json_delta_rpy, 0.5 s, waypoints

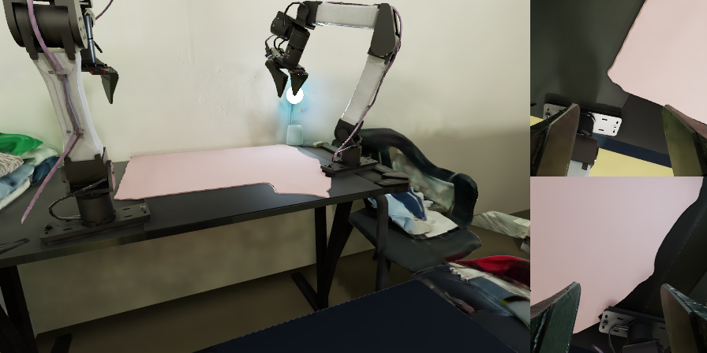R 224 -256 246, 45 12 -89, 25 -97 -1, 72. L 237 335 246, 30 6 -95, 27 -96 3, 73. Camera -642 315 312, 82 -46 -35, -49 -87 0

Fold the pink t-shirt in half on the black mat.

{"right": {"position": {"x": -54.7, "y": 65.5, "z": -28.8}, "rotation": {"roll": 1.0, "pitch": -3.8, "yaw": 4.4}, "grip": 0.79}, "left": {"position": {"x": -33.3, "y": -27.9, "z": -30.9}, "rotation": {"roll": -0.6, "pitch": 2.8, "yaw": 13.4}, "grip": 0.75}}
